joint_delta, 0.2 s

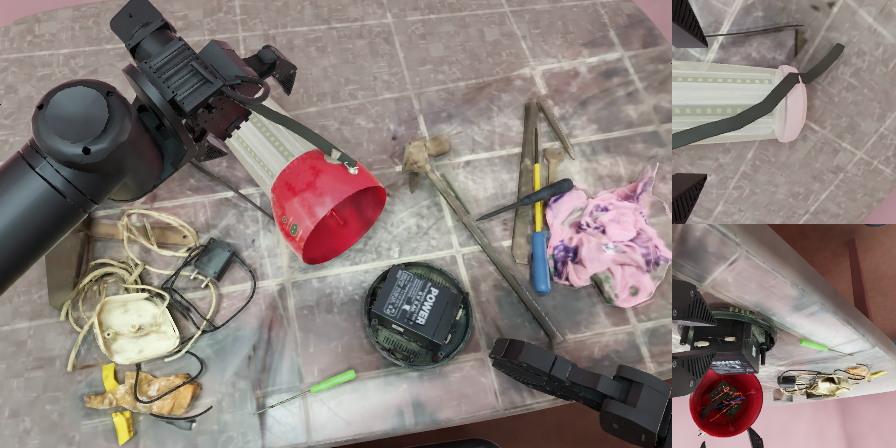R joints -48 -99 113 -138 49 5 -18, 241 -160 69, 54 72 -44, 29 33 90, 24. L joints -70 42 -70 -94 152 5 75, 576 116 127, 29 -18 -94, 52 -80 31, 107. Camera 155 59 761, 38 -5 -92, -12 -99 0

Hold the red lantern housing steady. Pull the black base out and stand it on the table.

R504501502500501504500501 L500500500499500500500501
